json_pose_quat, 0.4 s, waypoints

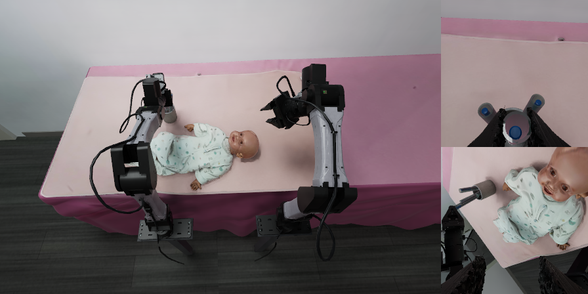R 291 -148 331, 40 56 -73, -62 -42 -66, 42. L 517 248 212, 87 6 -49, 6 -100 0, 18. Camera -186 21 941, 51 -2 -86, -4 -100 0
{"right": {"position": [0.291, -0.148, 0.331], "rotation": [0.361, -0.840, 0.398, -0.066], "gripper": 0.042}, "left": {"position": [0.517, 0.248, 0.212], "rotation": [0.017, -0.861, -0.027, -0.507], "gripper": 0.018}}

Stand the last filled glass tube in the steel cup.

{"right": {"position": [0.292, -0.148, 0.332], "rotation": [0.362, -0.840, 0.398, -0.067]}, "left": {"position": [0.522, 0.250, 0.181], "rotation": [0.023, -0.848, -0.029, -0.529], "gripper": 0.011}}
